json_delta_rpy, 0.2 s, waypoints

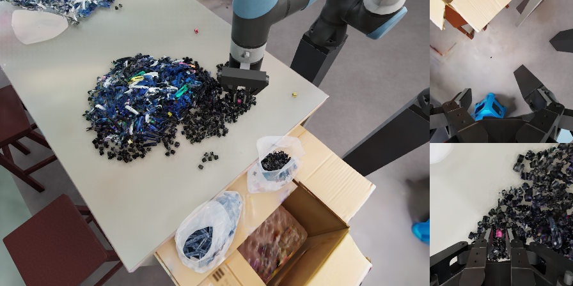R 618 -173 40, 0 0 -100, 64 -77 0, 20. L 326 247 284, -2 0 -100, -68 -73 1, 85. Camera 938 85 552, -30 -34 -89, -75 66 0

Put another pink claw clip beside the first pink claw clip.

{"right": {"position": {"x": -0.9, "y": 0.2, "z": -6.8}, "rotation": {"roll": 0.0, "pitch": 0.1, "yaw": 0.0}}, "left": {"position": {"x": 0.0, "y": 0.0, "z": -0.1}}}
